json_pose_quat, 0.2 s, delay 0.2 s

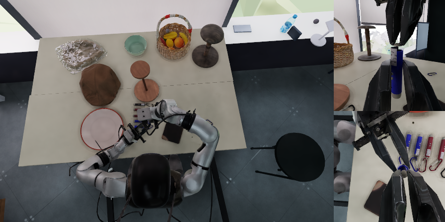R 267 27 186, -9 48 -87, 98 18 0, 7. L 260 40 153, 60 -76 26, -78 -62 -1, 12. Camera 62 -43 989, 30 -1 -95, -1 -100 1
{"right": {"position": [0.267, 0.027, 0.186], "rotation": [0.196, -0.618, -0.744, -0.161], "gripper": 0.007}, "left": {"position": [0.260, 0.040, 0.153], "rotation": [0.340, 0.547, -0.269, 0.716], "gripper": 0.012}}

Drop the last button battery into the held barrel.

{"right": {"position": [0.265, 0.032, 0.183], "rotation": [0.200, -0.619, -0.743, -0.157], "gripper": 0.000}, "left": {"position": [0.260, 0.039, 0.153], "rotation": [0.341, 0.546, -0.269, 0.716], "gripper": 0.000}}
